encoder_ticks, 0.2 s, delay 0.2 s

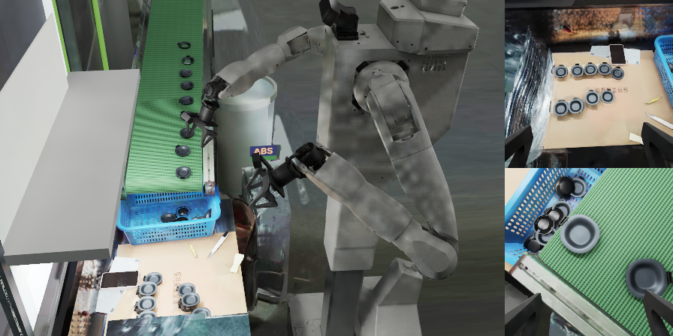R joints -43 -69 62 108 -63 -53 0, 567 -302 346, 41 18 -90, 61 -78 12, 84. L joints -24 34 -1 -151 70 54 -59, 383 241 474, 79 1 -61, 1 -100 -1, 89. Torso joints -106. Base. Head -6 61. Camera 457 1473 1418, -5 -82 -56, -100 6 0
1562,1265,2755,3276,1335,1441,2045,84,1776,2437,2036,332,2849,2665,1371,89,-106,0,0,2048,1983,2738

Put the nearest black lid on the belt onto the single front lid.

1561,1265,2755,3276,1335,1442,2045,84,1776,2437,2036,332,2849,2665,1371,89,-106,19,7,2048,1983,2738
